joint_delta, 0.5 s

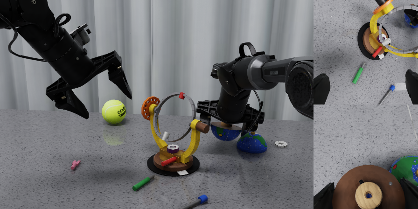R joints 24 115 -96 -22 35 45, 529 -138 59, 66 5 -75, -6 -99 -12, 73. L joints -24 85 -81 -13 55 -30, 343 100 171, 45 -41 -79, 5 -88 48, 87. Camera -311 -83 391, 94 12 -32, 13 -99 0

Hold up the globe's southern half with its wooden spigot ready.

R465407581566584590460 L457430511396462449501
